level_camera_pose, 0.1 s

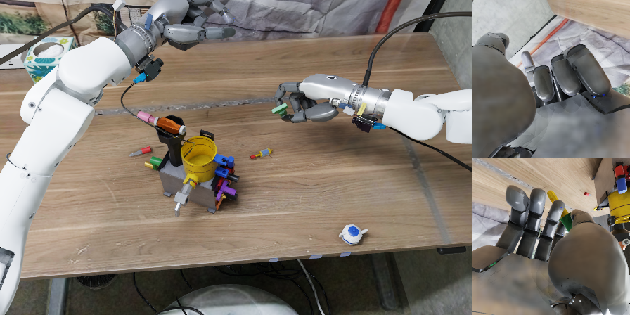R 102 682 564, -88 42 -23, -35 -24 91, 14, tips -75 151 231, -75 177 230, -92 134 186, -105 129 163, -107 127 139. L -12 469 589, 89 46 0, -7 14 99, 23, tips -70 144 218, -69 179 219, -36 153 135, -15 153 131, 1 157 123. Camera 876, 0 84 55, 100 0 0
R525670391412542477465476591014t500500500i500500500m500500500r500500500l500500500 L497617397589546500493514599023t500500500i500500500m500500500r500500500l500500500

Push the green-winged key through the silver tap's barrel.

R525665391408532479472481594000 L507617397591542501492515598024
